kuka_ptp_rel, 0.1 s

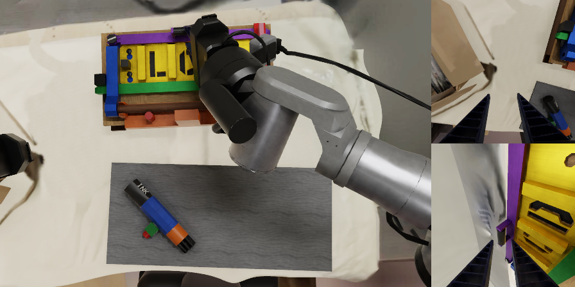R joints -67 -29 71 -75 -27 38 70, 556 31 90, 65 31 -69, -71 -7 -70, 30. L joints -38 78 -37 -121 67 82 23, 340 300 143, 20 5 -98, 26 -97 0, 44. Camera 304 1 749, 10 -3 -100, 0 -100 3

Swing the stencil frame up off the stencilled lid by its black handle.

R: PTP_REL {A1 -0.12, A2 0.56, A3 0.11, A4 1.08, A5 -0.12, A6 -0.51, A7 -0.21}
R: GRIP(30.5)
L: GRIP(44.5)
